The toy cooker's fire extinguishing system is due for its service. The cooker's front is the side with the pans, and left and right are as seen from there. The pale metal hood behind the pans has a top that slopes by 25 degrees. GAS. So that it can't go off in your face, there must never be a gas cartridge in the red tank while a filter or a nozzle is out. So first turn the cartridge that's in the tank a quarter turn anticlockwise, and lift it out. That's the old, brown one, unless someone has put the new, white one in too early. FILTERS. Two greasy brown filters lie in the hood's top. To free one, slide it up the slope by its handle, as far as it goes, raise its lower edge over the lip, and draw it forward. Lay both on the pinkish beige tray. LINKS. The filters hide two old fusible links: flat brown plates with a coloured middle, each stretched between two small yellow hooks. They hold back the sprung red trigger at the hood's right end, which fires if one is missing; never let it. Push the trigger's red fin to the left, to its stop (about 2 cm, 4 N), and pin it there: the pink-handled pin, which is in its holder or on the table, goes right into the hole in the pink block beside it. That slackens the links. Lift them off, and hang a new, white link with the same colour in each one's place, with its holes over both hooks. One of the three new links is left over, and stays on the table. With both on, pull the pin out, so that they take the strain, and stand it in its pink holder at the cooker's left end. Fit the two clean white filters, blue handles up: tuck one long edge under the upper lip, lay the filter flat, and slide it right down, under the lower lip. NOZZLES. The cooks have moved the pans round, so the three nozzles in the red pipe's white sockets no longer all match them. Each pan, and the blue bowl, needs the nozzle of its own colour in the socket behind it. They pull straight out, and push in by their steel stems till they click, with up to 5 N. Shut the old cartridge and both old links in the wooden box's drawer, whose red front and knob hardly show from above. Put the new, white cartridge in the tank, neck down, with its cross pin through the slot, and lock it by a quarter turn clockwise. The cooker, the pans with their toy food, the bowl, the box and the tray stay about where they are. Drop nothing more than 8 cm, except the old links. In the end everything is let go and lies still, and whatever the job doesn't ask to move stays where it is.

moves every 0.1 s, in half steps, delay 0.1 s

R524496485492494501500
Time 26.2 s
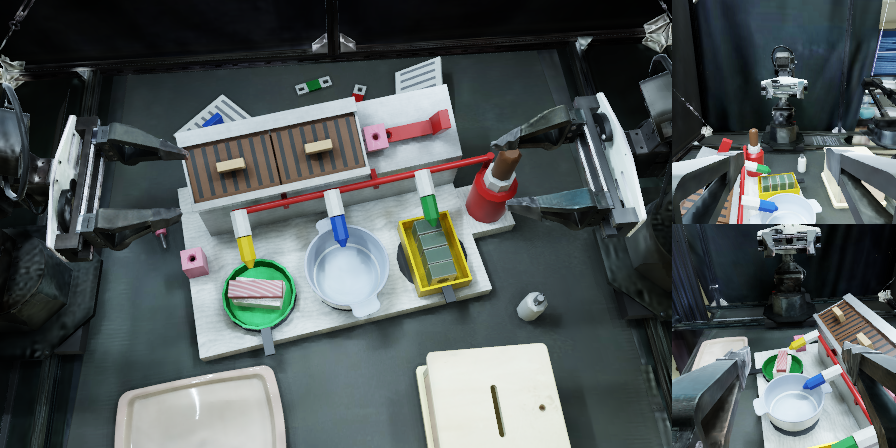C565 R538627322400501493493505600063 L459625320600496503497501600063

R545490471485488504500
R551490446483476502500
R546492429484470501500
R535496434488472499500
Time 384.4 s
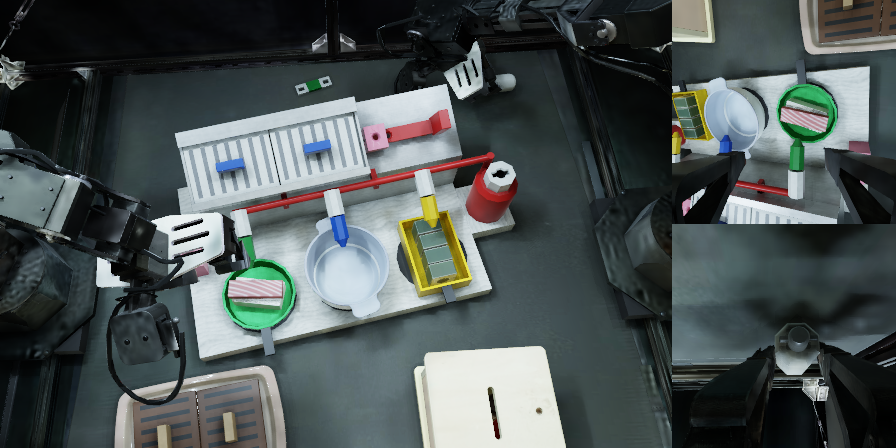C565 R566699409564577509486500599028 L464654307534594506593465510062

R492504504503496500522
R492502504502496501518
R495502504
R495502504
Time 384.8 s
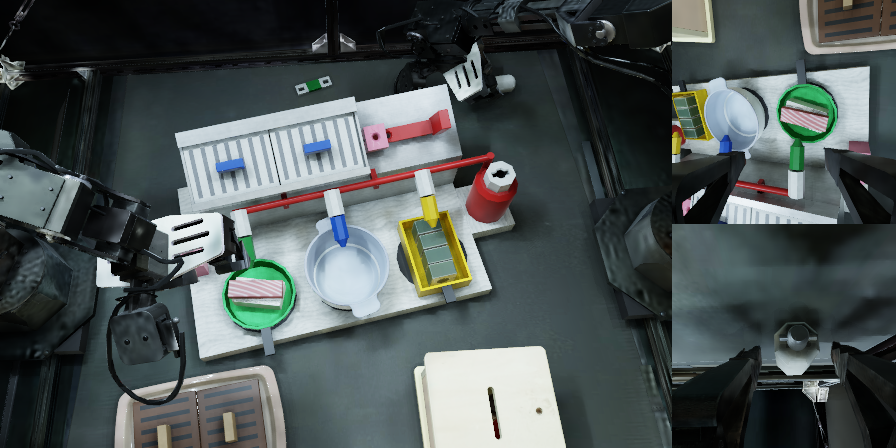C565 R565699409564577509486500599048 L464654307534594506593465510062

R495502504
R495500504
R493482502
R495462504
R492462504499496512500
R490468507499496524500
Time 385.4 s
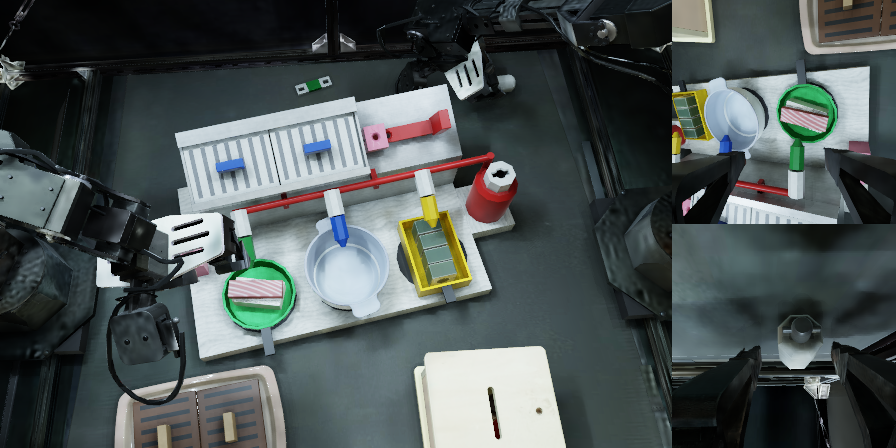C565 R565696408563577508486501599048 L464654307534594506593465510062

R492480507498496536500
R496482509497498543500
R494482511498498546500
R493484510497498548500
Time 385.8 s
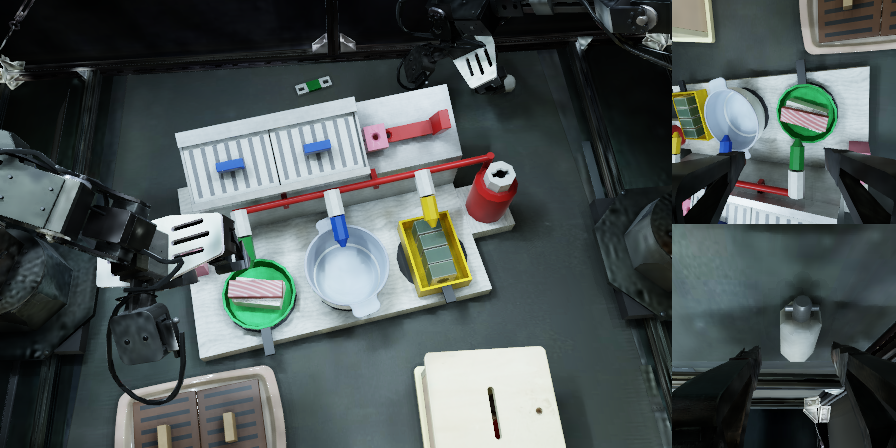C565 R565695408544590506485501599048 L464654307534594506593465510062

R491484508497498548500
R493484510497500548500
R494484508498500546500
R495486506498500546500
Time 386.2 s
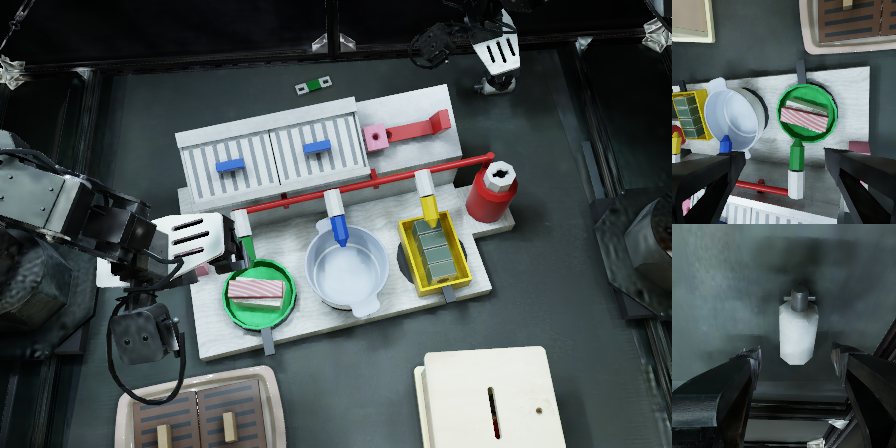C565 R565694408518598501485502599048 L464654307534594506593465510062

R494486508498500546500
R494486508497500548500
R494486508497502548500
R496484509498504546500
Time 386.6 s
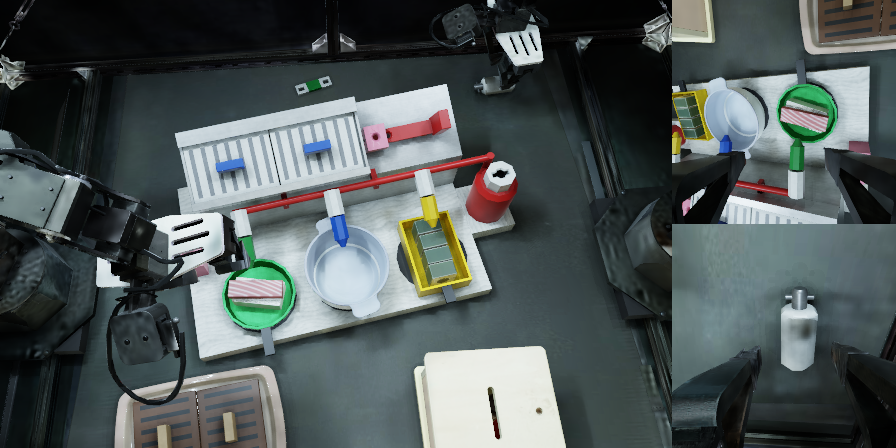C565 R565692408487599496484502599048 L464654307534594506593465510062

R497486508496504545500
R497488508495502546500
R497488508495502546500
R497488508495504546500
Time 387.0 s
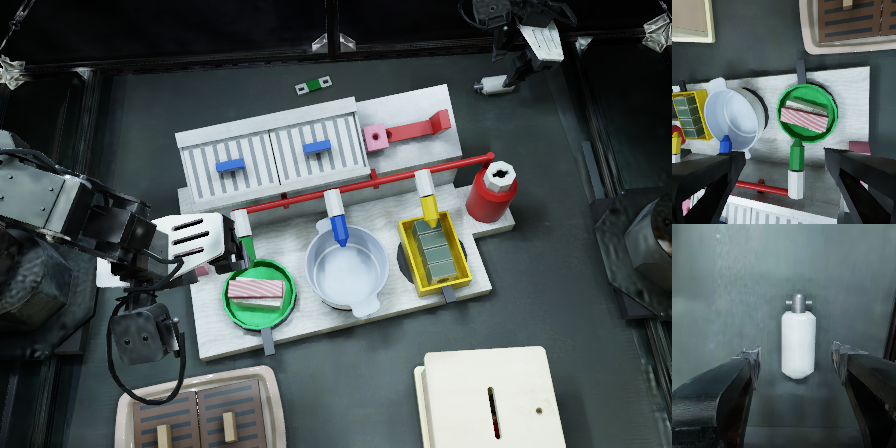C565 R565691408463593492484502599048 L464654307534594506593465510062

R498490509496506545500
R499492504495504544500
R499498504492504544500
R500504503491504546500
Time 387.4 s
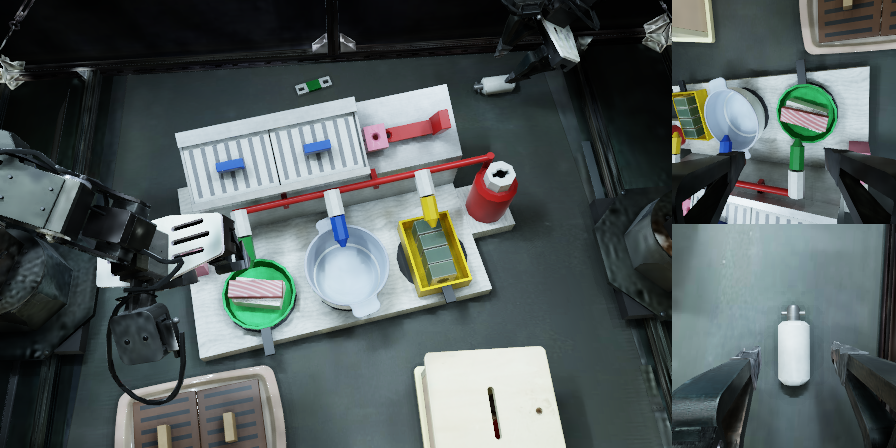C565 R565689408437577490484500599048 L464654307534594506593465510062

R500506503492504544500
R499506502491502541500
R497506500493502530500
R496506502494502521500
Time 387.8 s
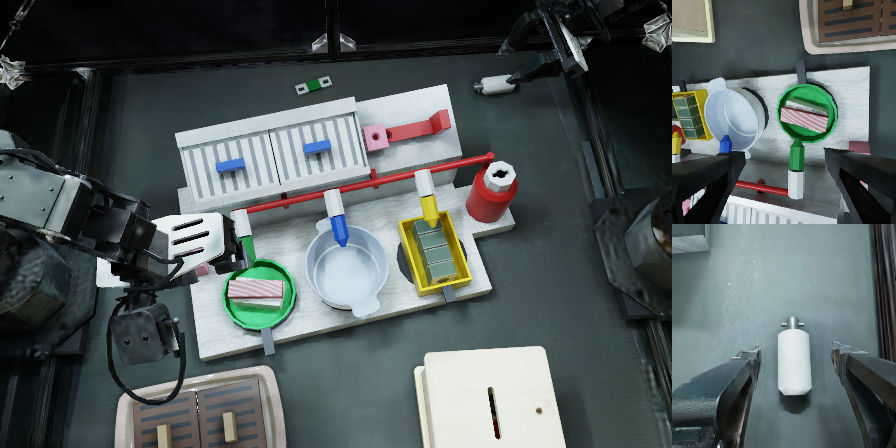C565 R565689409422562488486501599048 L464654307534594506593465510062

R496504499496500512500
R497504500498500506500
R499506502
R500506500
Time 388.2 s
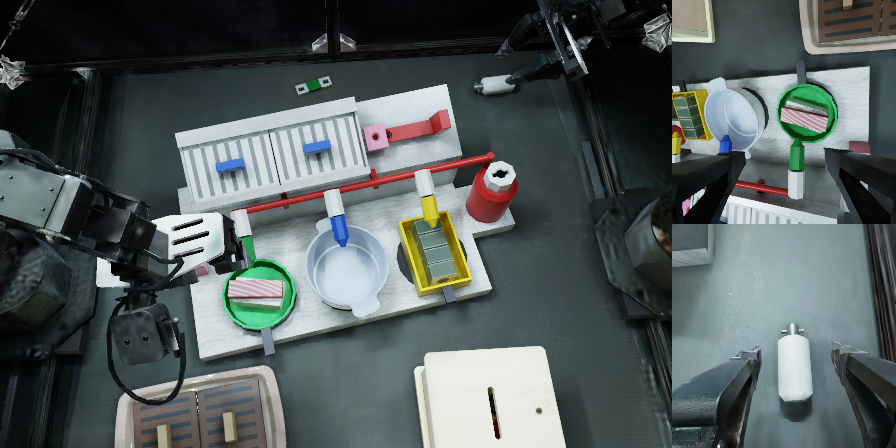C565 R564689409419558488486501599048 L464654307534594506593465510062

R500506500
R500506500
R499504502
R499506502
R500504500
R499506502
R498506499
R500504500
R500504500
R499506502
R499506502
R499506502
R503522502
R505540504
R505550504
R503554502
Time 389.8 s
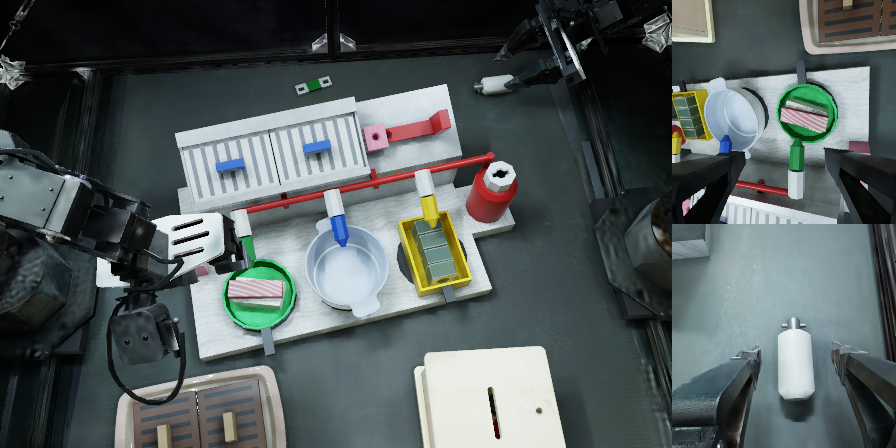C565 R565694409419557488486501599048 L464654307534594506593465510062

R502542501
R500532500
R499522502
R500520500
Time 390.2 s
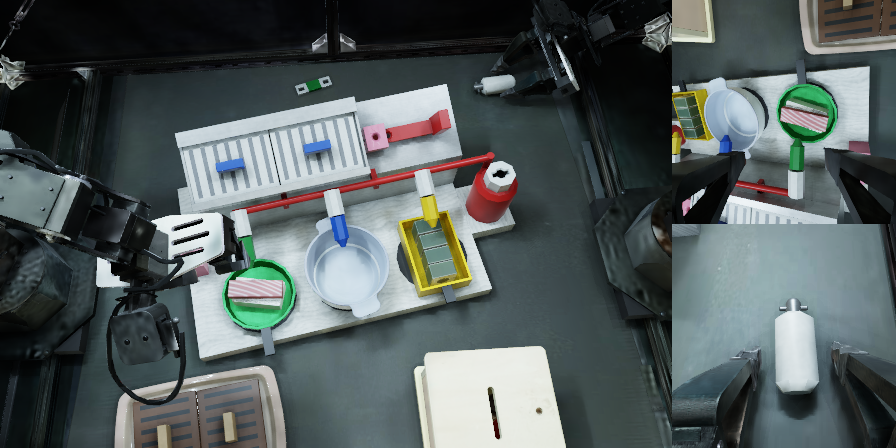C565 R565700409419557488486501599048 L464654307534594506593465510062

R500518500
R500516500
R500512500500500500460
R501512498501498498460
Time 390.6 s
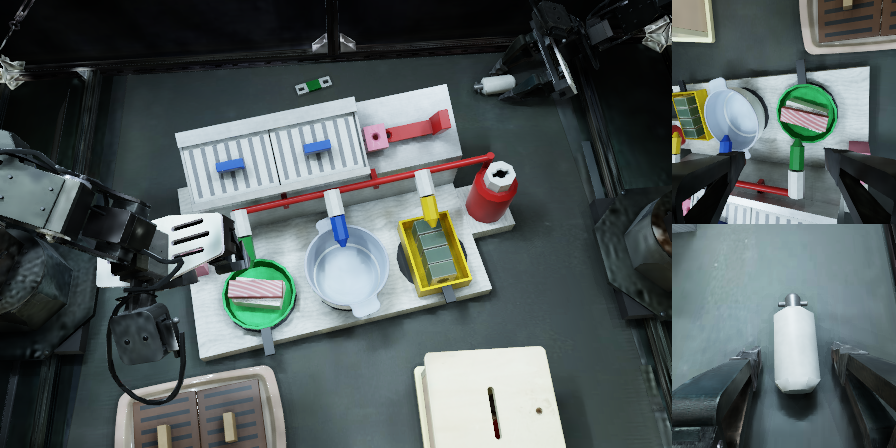C565 R564701409418556488487501599035 L464654307534594506593465510062

R501512498501498498466
R503512500501498498473
R503512500500500497473
R501512498500498497473
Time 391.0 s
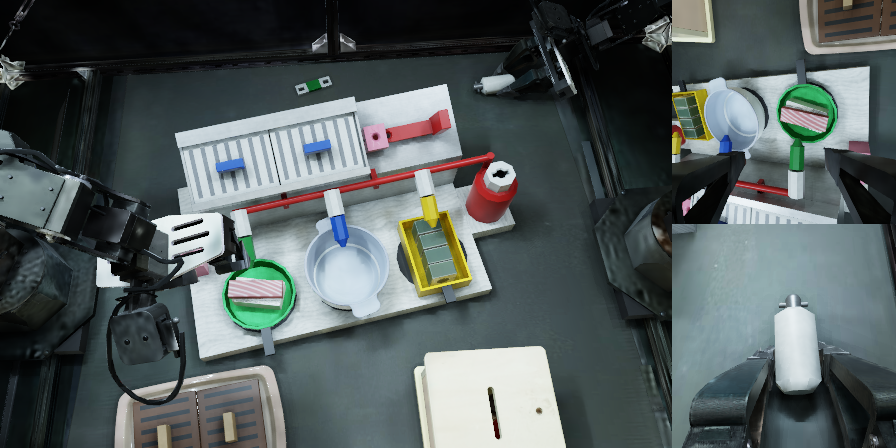C565 R564701409418556488487501599028 L464654307534594506593465510062

R503498500
R503484500
R500468500
R499456502
R499452502511492496490
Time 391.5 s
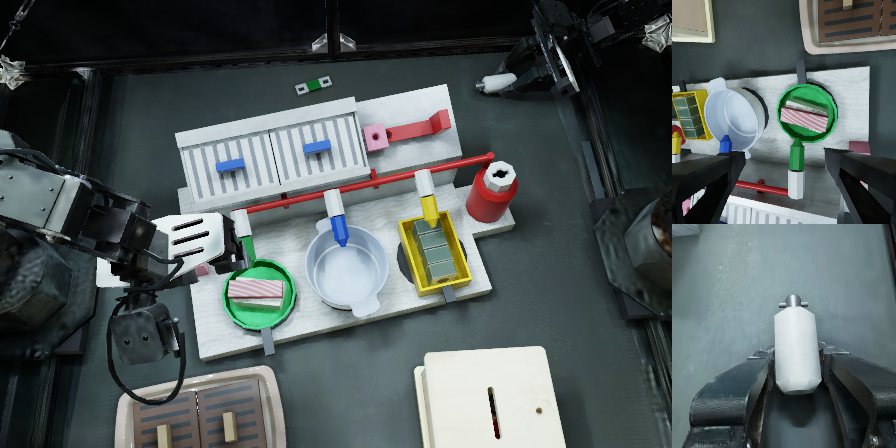C565 R565697409419558487486502599028 L464654307534594506593465510062

R498454499517486490490
R495446494525480487490
R491440488530474483490
R490436480533472480490
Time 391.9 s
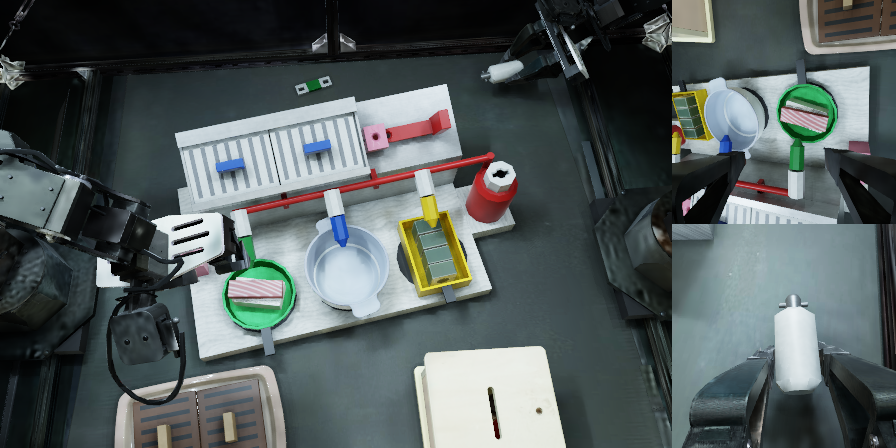C565 R565690408425564487476491597028 L464654307534594506593465510062

R491440476533472480490
R490444470533474480490
R490446467533474480490
R488450463533472480490
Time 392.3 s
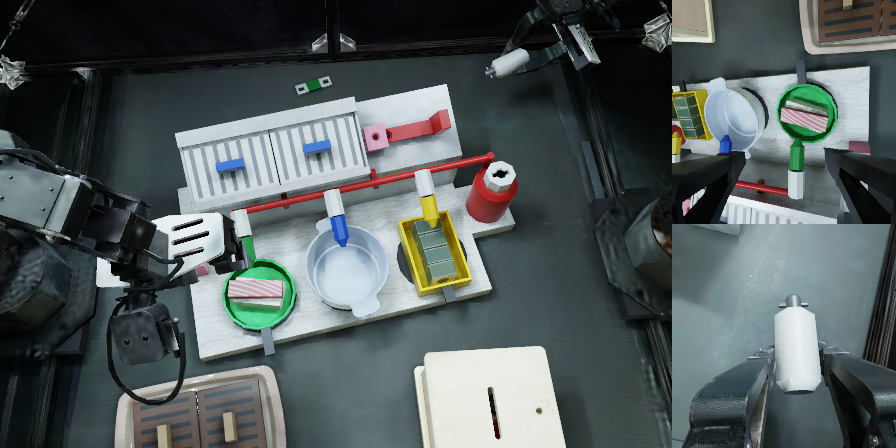C565 R564680403435576490459477588028 L464654307534594506593465510062

R487452460533472480490
R487456458533472480490
R488458456533474480490
R487460455533474480490
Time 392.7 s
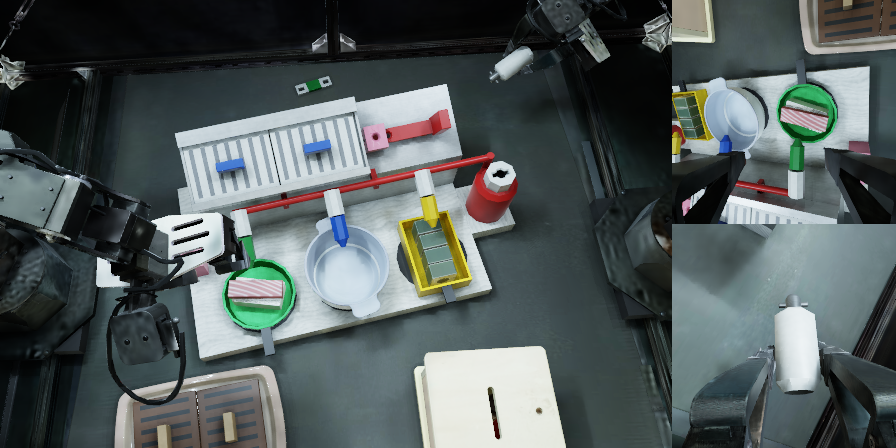C565 R563671395448585497439466572028 L464654307534594506593465510062

R487462455533474480490
R486466452532472481490
R486466452532472481490
R485468451533474480490
